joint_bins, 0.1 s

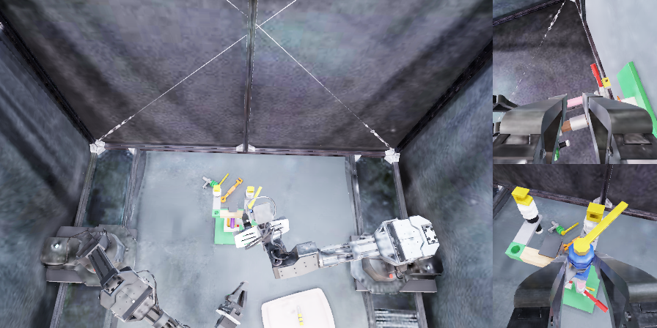R joints 11 8 1 120 -78 -84, 93 -14 287, 80 31 -51, 34 -94 -3, 23. L joints -38 42 3 83 91 -27, -96 -5 126, 84 -54 -6, 11 29 -95, 15. Camera -214 17 1256, 43 -1 -90, 2 -100 3

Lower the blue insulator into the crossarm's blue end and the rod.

128 128 128 128 128 128 0 128 128 128 128 128 128 62
